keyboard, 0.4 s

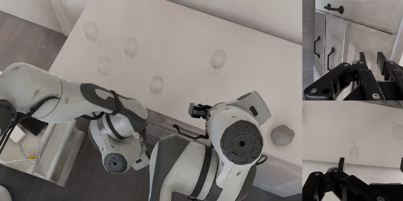R 171 828 283, 7 88 46, -98 -3 21, 87. L -27 1220 349, 21 82 54, 19 -57 80, 24. Camera 1213, 0 94 35, 100 0 0

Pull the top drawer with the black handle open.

L> d93 f41 s18 k2 e12 l8
